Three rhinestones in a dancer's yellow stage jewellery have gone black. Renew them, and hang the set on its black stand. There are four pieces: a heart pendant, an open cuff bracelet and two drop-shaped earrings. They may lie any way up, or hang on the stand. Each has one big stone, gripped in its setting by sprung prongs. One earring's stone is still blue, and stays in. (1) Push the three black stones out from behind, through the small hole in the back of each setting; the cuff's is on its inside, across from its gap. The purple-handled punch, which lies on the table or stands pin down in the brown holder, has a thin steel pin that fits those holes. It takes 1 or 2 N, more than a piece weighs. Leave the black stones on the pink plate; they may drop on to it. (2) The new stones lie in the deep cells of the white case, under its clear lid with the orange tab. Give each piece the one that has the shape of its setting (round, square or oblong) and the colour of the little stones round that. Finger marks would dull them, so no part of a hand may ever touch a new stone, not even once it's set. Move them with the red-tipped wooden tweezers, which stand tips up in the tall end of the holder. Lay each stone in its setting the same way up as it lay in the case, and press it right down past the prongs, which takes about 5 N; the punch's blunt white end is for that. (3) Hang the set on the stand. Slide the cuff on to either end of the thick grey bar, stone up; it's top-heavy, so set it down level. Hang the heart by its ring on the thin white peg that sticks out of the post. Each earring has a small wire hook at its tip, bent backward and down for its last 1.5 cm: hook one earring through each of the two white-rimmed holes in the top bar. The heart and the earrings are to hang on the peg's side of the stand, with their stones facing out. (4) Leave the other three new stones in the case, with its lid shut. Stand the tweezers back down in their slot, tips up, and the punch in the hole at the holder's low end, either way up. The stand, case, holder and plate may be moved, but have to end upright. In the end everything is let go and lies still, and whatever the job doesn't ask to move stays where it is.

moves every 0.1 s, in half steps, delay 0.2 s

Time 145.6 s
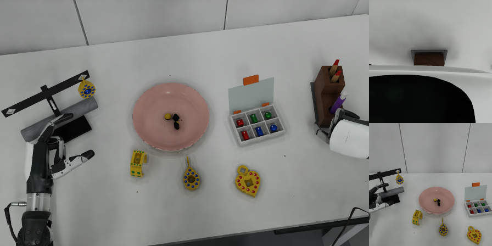C562 R598761383501582557400500503077e635711295 L443730363588489547452479585084e431756255

R498506516
R498506516
R498506512
R498506512
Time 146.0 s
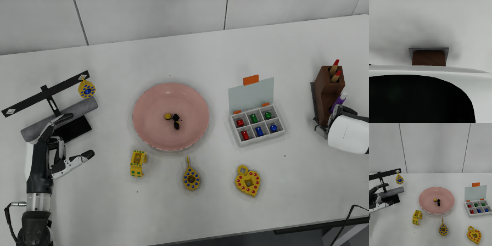C562 R598763386501582557400500503077e633713299 L443730363588489547452479585084e431756255

R498508512
R496506510
R497502506500500500487e498492510
R498500502500500500487e501490506
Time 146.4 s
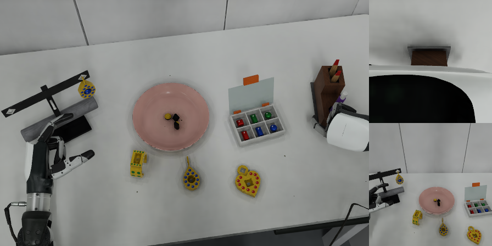C562 R598764388501582557400500503077e631713301 L443730363588489547452479585084e431756255

hold
hold
R502494502
R501494504
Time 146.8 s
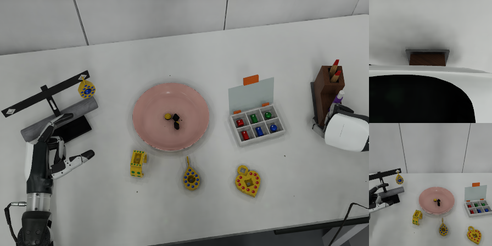C562 R597765388501583556400500502064e631713302 L443730363588489547452479585084e431756255

R502496502502500498485
R500498502502500500485
hold
hold
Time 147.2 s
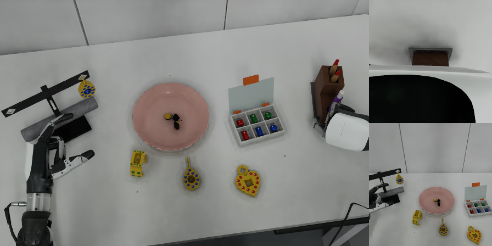C562 R597765388502582557400500503051e631713302 L443730363588489547452479585085e431756255

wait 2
R498498500502500500485
R500498500500500500485
R500498500500500500486
hold
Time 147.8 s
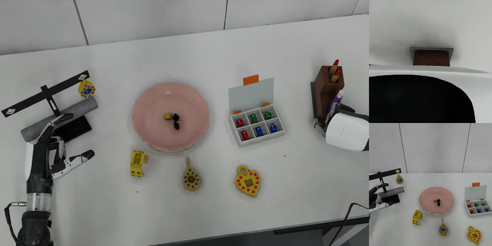C562 R597765388502582557400500503051e631713301 L443730363588489547452479585085e431756255

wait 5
R496500499
R494500501500502500490
R490498500500510500490
R486498500500516500490
R482498499500520500490
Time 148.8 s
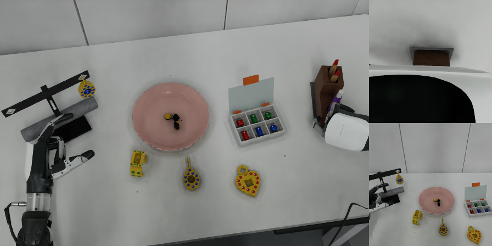C562 R596765389503582557400500506051e632713300 L443730363588489547452479585085e431756255

R482496499502524500490
R484496499502526500490
R488496500502526500490
R490496500500526500490
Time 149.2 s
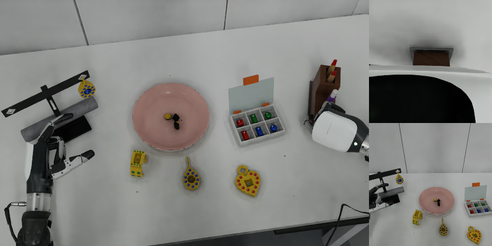C562 R591765389512582555402500521051e633714297 L443730363588489547452479585085e431756255

R488496502502526500490
R486496502502524500490
R488496502502522500490
R491498503502514500490
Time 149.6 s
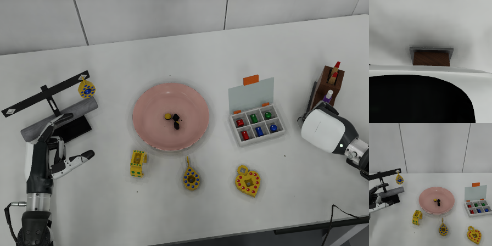C562 R589765388522582552407501538051e633716295 L443730363588489547452479585085e431756255

R495498503502506500490
R501498504502502500514
R504498503502502500509
R504498503
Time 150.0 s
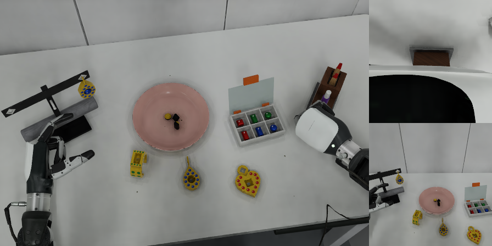C562 R588765388525582551410501543051e633718294 L443730363588489547452479585085e431756255

R504498503
hold
hold
R502500502500500500524
R502500502500502500524
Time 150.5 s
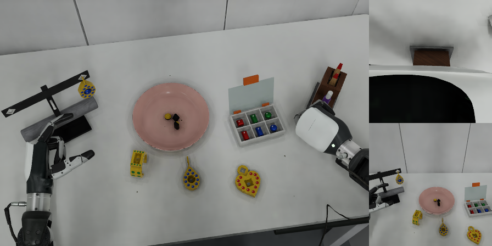C562 R588764389525582551410500543052e632718294 L443730363588489547452479585085e431756255

R504502501498502498512
hold
R504504501
R504504501
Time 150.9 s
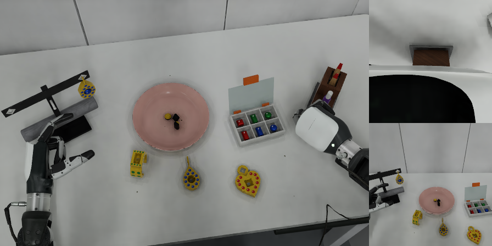C562 R588764389525582551410500544070e633718294 L443730363588489547452479585085e431756255

R495492481
R487480464
R484466463497502508500
R494460473494506513500
R502448490491510521500
